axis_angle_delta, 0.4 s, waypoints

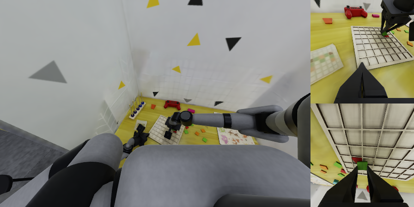R 387 -81 30, 14 -23 -96, 51 85 -13, 23. L 336 112 21, 58 -65 -49, -68 -72 15, 0. Base. Camera 63 61 626, 69 0 -72, 0 -100 0

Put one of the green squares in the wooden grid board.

right position: 0.3 0.0 0.3; rotation: 0.23 -0.41 -0.88 0.6; gripper: 1.8
left position: -0.1 0.1 -0.2; rotation: 0.90 0.42 -0.06 0.8
base: 0.0 0.0 0.0
